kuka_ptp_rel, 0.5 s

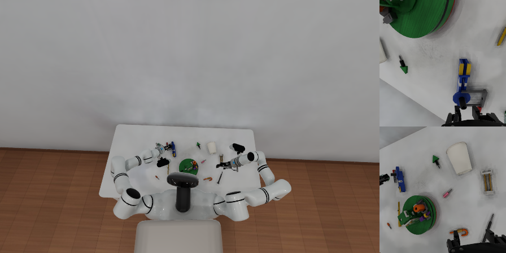R joints 19 67 -114 -88 95 67 17, 302 -250 152, 10 44 -89, 1 -89 -45, 55. L joints -46 -90 155 66 -30 -18 83, 489 127 73, 58 -32 -75, -14 87 -48, 26. Camera -149 -22 1473, 50 0 -86, 1 -100 1

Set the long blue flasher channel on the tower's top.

R: GRIP(55.4)
L: PTP_REL {A1 -0.71, A2 -1.58, A3 0.88, A4 -3.48, A5 -0.89, A6 1.91, A7 0.47}
L: GRIP(25.6)
